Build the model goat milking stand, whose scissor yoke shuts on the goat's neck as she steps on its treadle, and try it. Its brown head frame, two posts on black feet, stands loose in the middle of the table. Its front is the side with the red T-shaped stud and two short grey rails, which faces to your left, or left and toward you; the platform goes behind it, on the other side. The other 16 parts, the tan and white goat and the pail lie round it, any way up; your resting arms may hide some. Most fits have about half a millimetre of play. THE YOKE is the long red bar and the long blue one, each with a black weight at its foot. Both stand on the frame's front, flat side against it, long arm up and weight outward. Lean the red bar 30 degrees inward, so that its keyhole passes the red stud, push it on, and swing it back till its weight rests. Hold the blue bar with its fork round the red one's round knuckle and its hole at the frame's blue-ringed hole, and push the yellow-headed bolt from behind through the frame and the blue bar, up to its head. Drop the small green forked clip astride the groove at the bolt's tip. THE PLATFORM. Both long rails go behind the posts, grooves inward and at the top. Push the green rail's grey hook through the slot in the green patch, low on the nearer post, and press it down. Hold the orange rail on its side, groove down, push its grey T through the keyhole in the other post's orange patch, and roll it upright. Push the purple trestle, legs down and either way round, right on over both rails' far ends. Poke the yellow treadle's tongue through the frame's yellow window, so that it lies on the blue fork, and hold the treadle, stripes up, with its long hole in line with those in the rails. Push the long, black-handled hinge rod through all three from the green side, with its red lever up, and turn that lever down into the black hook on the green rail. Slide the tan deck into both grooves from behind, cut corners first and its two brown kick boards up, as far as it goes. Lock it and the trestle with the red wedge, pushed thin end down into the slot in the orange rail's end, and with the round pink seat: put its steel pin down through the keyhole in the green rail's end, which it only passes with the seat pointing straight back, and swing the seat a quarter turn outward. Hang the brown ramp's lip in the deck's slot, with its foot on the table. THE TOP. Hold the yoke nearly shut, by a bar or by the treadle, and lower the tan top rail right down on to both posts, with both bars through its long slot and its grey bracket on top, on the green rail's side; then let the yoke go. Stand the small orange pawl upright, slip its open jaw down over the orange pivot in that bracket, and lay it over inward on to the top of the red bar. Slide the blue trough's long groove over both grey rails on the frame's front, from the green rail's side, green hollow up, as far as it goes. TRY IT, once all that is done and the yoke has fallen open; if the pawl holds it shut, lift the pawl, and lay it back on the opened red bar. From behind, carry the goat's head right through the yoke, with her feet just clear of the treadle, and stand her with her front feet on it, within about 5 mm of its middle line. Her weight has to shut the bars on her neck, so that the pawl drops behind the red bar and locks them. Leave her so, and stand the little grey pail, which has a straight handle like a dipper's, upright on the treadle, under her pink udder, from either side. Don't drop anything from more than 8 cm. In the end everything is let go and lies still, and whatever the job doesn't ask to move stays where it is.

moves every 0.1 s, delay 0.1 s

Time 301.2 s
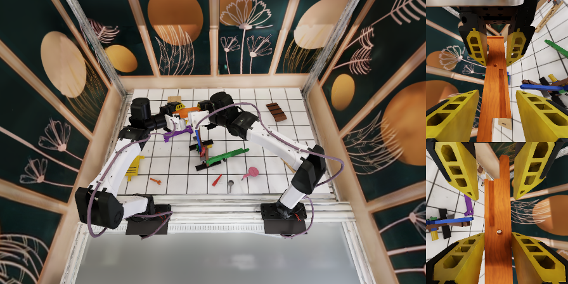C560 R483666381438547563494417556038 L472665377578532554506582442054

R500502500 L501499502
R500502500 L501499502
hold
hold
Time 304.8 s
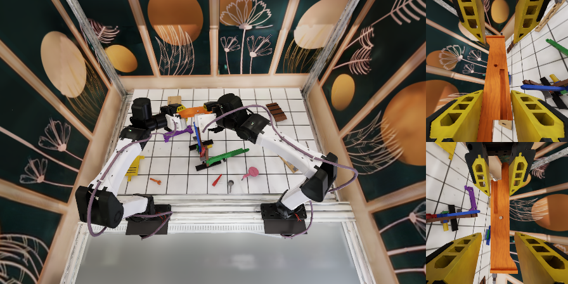C560 R489662375438549562493418557049 L472666378578532554506582443038

hold
hold
hold
R501491500494505510500 L499496502492495493490
R503482498489511520500 L497492505483488485490
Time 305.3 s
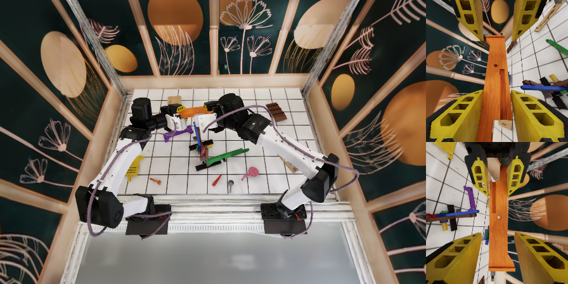C560 R490661374438548563493418556049 L472666377578532554507581442038

R499474502483515531500 L495487508476482477490
R494468508481518540500 L493482511472478472490
R488468514479518544500 L492477511472476468490
R485470519478518547500 L493471511472475465490
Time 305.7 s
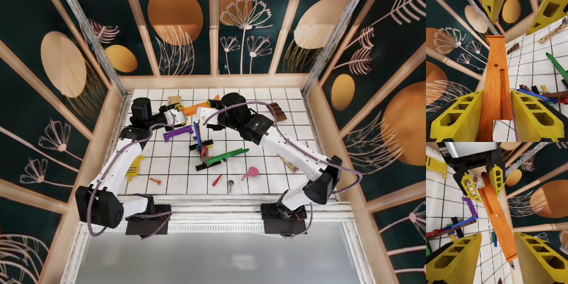C560 R490656374436542565520428567049 L471666379576532557530561427038

R484472521476517548500 L493467510474475463490
R482476523475515548500 L492463508475475462490
R480480526474513548500 L491459507477476460490
R479485529473512548500 L490457507478476459490
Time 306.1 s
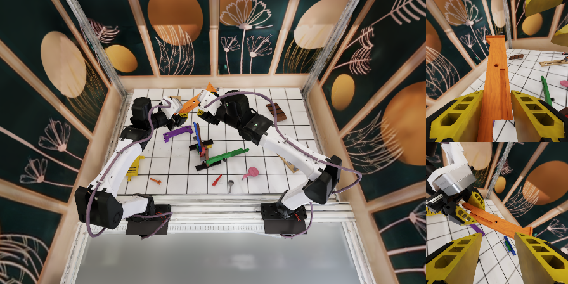C560 R487649377433528568556459572049 L469664382571528564560522423038

R480486530473510548500 L490456507479477458490
R483484529473509549500 L490454506480478457490
R484482529473507549504 L489452505481479456490
R485482528474505549500 L489450505483479455490
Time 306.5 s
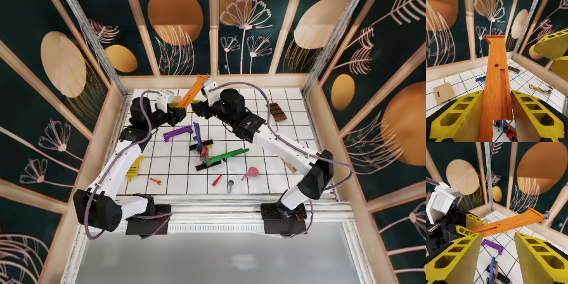C560 R482647382431517570572506569050 L467660384566523571575475438038

R484483528474503549500 L489449504484480454490
R485481527474501550500 L489449503485481453490
R485480526475499550500 L487449502486482452490
R486478526475498551500 L487448500487483452490
